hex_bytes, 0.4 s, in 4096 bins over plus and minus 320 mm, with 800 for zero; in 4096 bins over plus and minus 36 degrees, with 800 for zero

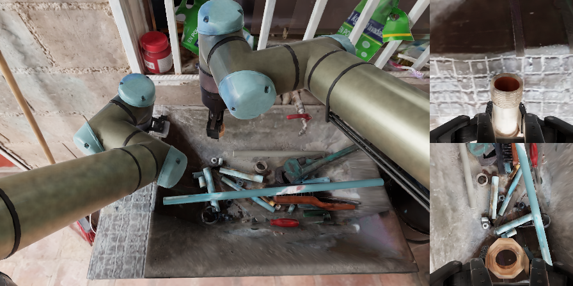R 13 558 395, 0 100 0, -17 0 -98, 46. L -240 702 433, -27 95 15, -7 13 -99, 33. Camera 892, 1 85 53, 100 -2 0

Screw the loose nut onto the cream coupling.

77F822804800800800F0E85C81B7AF899A30601FF6
